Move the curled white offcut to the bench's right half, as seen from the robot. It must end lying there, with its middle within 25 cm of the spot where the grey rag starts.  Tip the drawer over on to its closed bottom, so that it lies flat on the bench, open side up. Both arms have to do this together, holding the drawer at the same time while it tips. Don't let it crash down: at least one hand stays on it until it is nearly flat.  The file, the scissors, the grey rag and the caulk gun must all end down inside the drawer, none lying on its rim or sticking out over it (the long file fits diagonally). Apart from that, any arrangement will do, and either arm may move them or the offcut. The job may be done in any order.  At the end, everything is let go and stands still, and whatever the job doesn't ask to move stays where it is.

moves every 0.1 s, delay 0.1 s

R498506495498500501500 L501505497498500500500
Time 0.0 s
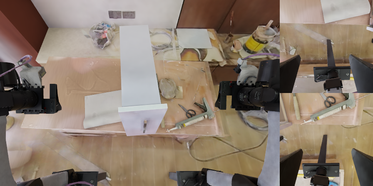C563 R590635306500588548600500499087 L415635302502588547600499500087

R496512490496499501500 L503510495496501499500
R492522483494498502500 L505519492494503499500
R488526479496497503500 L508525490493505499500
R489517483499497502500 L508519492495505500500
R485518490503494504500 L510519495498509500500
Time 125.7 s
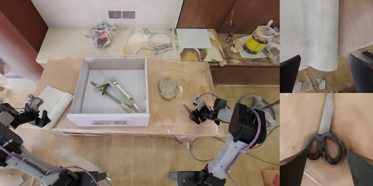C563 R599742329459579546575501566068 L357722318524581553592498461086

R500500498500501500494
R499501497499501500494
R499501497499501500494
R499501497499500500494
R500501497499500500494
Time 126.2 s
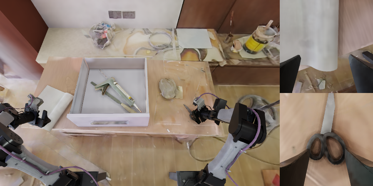C563 R599742329459579546575501566061 L357722318524581553592498461086

R500501497499500500495
R500500498499500500507
hold
hold
hold
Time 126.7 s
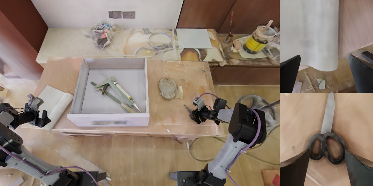C563 R599742329459579546575501566061 L357722318524581553592498461086

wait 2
R500499499
R500498499
R500497499501500500500
R500497500
R500496500
R501496501
R501495501
R501495501
R501495501
R501495501
R501495502
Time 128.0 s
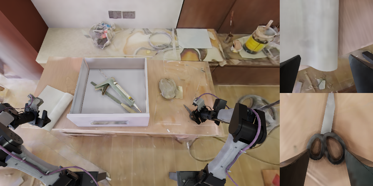C563 R598742328459579545575501566061 L357722318524581553592498461086

R502495503
R502495504
R502495504
R502495504
R502495504
R502495505
R502495505
R502496505
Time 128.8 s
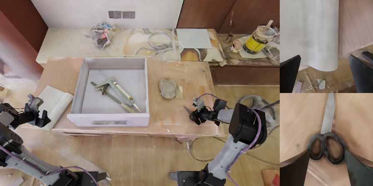C563 R598742327458579544575502566061 L357722318524581553592498461086

R501496505
R501496505
R502496504
R501497504
R501498503
R501499503
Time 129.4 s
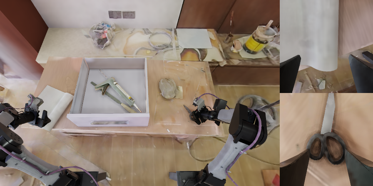C563 R598741327459579545575501566061 L357722318524581553592498461086

R501499503
R500499503
R500499503
R501499503
R501499502
R501499502
R500499502
R500499502
R500499502
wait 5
R501499500
R502497500
R502495501501501500500
R501493500
R501491499502501501500
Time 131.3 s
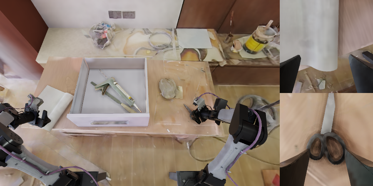C563 R599739329459578547575500566061 L357722318524581553592498461086

R501490498
R501487498503500502500
R501485498503500502500
R501480498503500502500
R499478498502500502500
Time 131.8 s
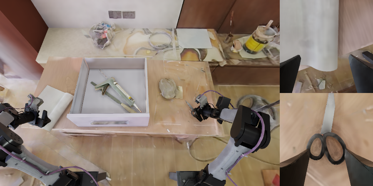C563 R600732332458575552575496566061 L357722318524581553592498461086

R499477497
R500477495500500501500
R501478495
R502478496
R501484494498500501500
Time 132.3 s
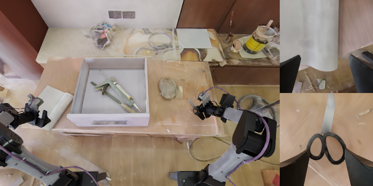C563 R598722331457574552575496566061 L357722318524581553592498461086

R500489493497501501500
R500496492496501502500
R500500491496501502500
R501502493497500501500
R502501496
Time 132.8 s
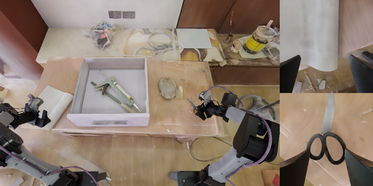C563 R597719329456575549575500566061 L357722318524581553592498461086

R502501497
R503500498
R502501498
R502500498
R502501498
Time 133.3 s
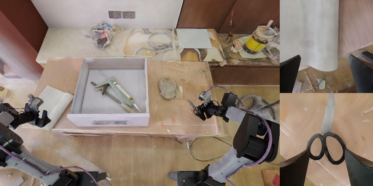C563 R598719328456575549575501566061 L357722318524581553592498461086

R502500499
hold
hold
hold
hold
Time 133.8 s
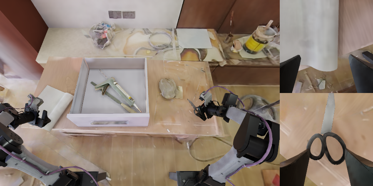C563 R598719328456575549575501566061 L357722318524581553592498461086

R496498502
R492496504501498499500
R481489510503494499500
R471482515504491499500
R462478518505489499500
R460478517505489500500
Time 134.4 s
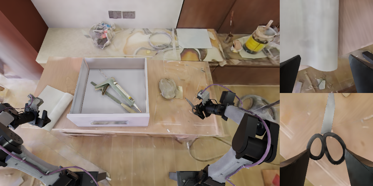C563 R592715332453574548570498572061 L357722318524581553592498461086

R461480514503490501500
R460481512502490502500
R459481512502490502500
R458479512502490503500
R457479512502491503500
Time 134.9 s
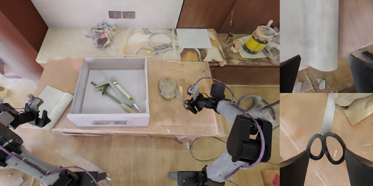C563 R576707337445572543557495582061 L357722318524581553592498461086

R457478512502491503500
R457479510501491503500
R457479510501491504500
R457479511501491504500
R456480511500491504500
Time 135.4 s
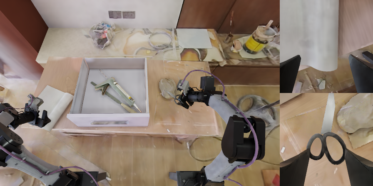C563 R560698341437569537545493589061 L357722318524581553592498461086

R455485509499491504500
R454491508498491503500
R456499506496491503500
R455506506494491503500
R454510505493491503500
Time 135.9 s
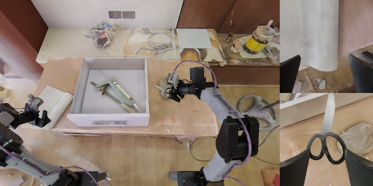C563 R543688346430565530532490594061 L357722318524581553592498461086

R455510505493491503500
R454511505494490503500
R454511507494490503500
R453513507494490503500
R451515507495490504500
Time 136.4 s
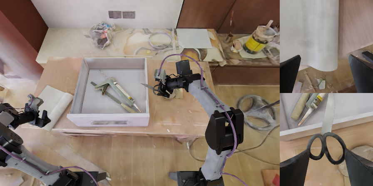C563 R526685349425563519519493598061 L357722318524581553592498461086

R451515505495490504500
R451516504494490504500
R465517501494493502500
R465521495493493502500
R463525490491492501500
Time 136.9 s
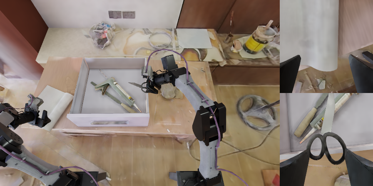C563 R511685352421560509507494600061 L357722318524581553592498461086

R458526488491491501500
R456533481489491501500
R458536476489492500500
R461538473487493499500
R462541475488496498500
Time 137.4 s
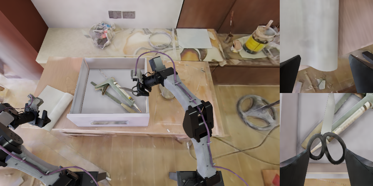C563 R496690346420559495495501600061 L357722318524581553592498461086

R461543478489499497500
R462544480490501496500
R462547484491503496500
R463549489493505495500
R464551492494507495500
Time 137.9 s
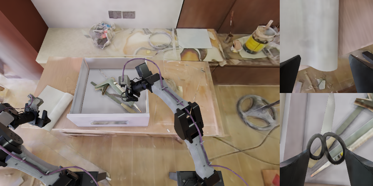C563 R480696341418557492492502600061 L357722318524581553592498461086

R463551494494508494500
R463550495494509494500
R462548497495509495500
R463548498497510495500
R465549499497511496500
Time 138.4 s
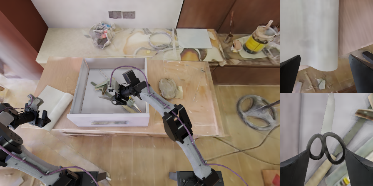C563 R464706341418558498498500600061 L357722318524581553592498461086

R472547499496510495500
R481553498494511494500
R489555499494511493500
R493555499495511493500
R496551499495509494500
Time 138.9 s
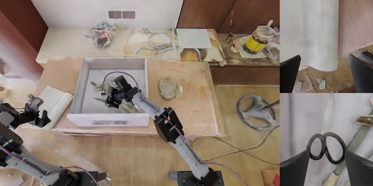C563 R455717342420560505507501600061 L357722318524581553592498461086

R498545498496507495500
R499540497496506496500
R499536497497505496500
R499536495497505496500
R499535495497504496500
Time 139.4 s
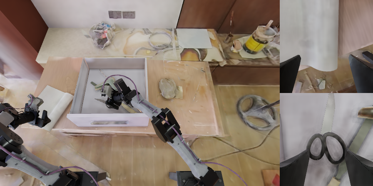C563 R455723343421561509512501599061 L357722318524581553592498461086

R498534495497503497500
R497535496498503498500
R496533496499503498500
R497529495498503498500
R498527494498502497500
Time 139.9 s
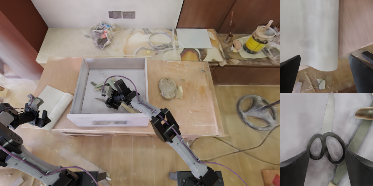C563 R454725345420559511513499599061 L357722318524581553592498461086

R499528493497502497500
R499528493497502497500
R499529492497502497500
R499529492497502497500
R499530492497502496500
R500530491496502496500
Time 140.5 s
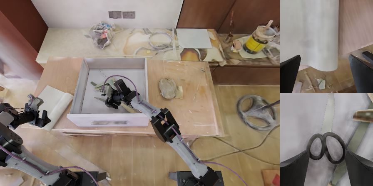C563 R454725345420558512513499599061 L357722318524581553592498461086

R500526492497502496500
R500515495498502498500
R500503499
hold
R502501500
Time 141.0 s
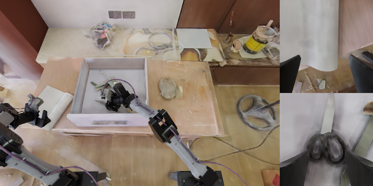C563 R453732343422561512515501599061 L357722318524581553592498461086

R502501499
hold
R502501499
R501498500
R500497501
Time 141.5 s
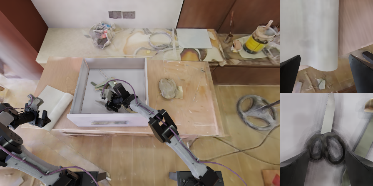C563 R454733343422562511515501599061 L357722318524581553592498461086

R501498501
R500497501
R500497500500499500515
R500498500500499500515
R500497500500499500510
R500497501
R499497501
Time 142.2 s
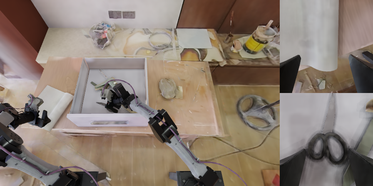C563 R454733342422562510515502599075 L357722318524581553592498461086

R499497502
R498492503502500501500
R496488505503500502500
R497478506504500502500
R498467508504501503500
R505456510504502502500
